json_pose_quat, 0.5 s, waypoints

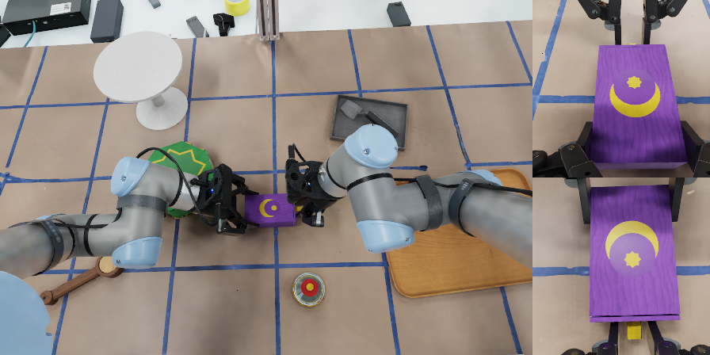R 440 -63 28, -1 34 -94, 100 2 -1, 25. L 440 44 29, 0 -71 -71, -100 -1 0, 71. Camera 180 -19 796, 41 4 -91, -2 -100 -5
{"right": {"position": [0.440, -0.063, 0.028], "rotation": [0.126, -0.691, -0.702, -0.120], "gripper": 0.025}, "left": {"position": [0.440, 0.044, 0.029], "rotation": [0.270, 0.656, -0.651, 0.271], "gripper": 0.071}}

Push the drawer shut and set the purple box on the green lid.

{"right": {"position": [0.441, -0.087, 0.051], "rotation": [0.126, -0.691, -0.701, -0.121], "gripper": 0.026}, "left": {"rotation": [0.270, 0.656, -0.651, 0.270], "gripper": 0.053}}
